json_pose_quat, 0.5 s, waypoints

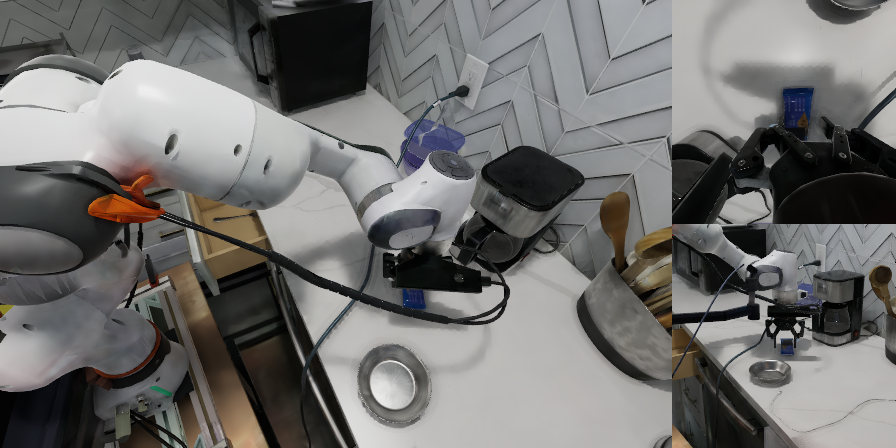R 563 -203 18, 0 1 -100, -80 60 1, 63. Camera 229 -419 651, 35 55 -76, 84 -54 0
{"arm": {"position": [0.563, -0.203, 0.018], "rotation": [0.000, -0.448, 0.894, 0.004], "gripper": 0.063}}

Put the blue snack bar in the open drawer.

{"arm": {"position": [0.569, -0.205, 0.013], "rotation": [0.000, -0.445, 0.895, 0.000], "gripper": 0.000}}
